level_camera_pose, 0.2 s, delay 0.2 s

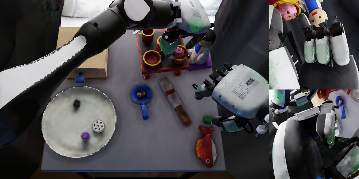R 173 573 215, -69 69 -20, 55 33 -76, 51, tips 36 108 76, 38 32 83, 11 74 12, 24 73 -4, 37 72 -19. L 122 582 378, 30 82 -50, 87 -1 50, 36, tips 50 -105 61, 49 -44 64, 29 -76 1, 46 -71 -7, 57 -73 -27. Camera 702, 0 91 41, 100 0 0
R543643304431569480555533424051t500500500i500500500m500500500r500500500l500500500 L531645344530582450587499550036t500500500i500500500m500500500r500500500l500500500

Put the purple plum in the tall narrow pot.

R543643304431569480555533424055i500501500 L527639341540578452582492556042
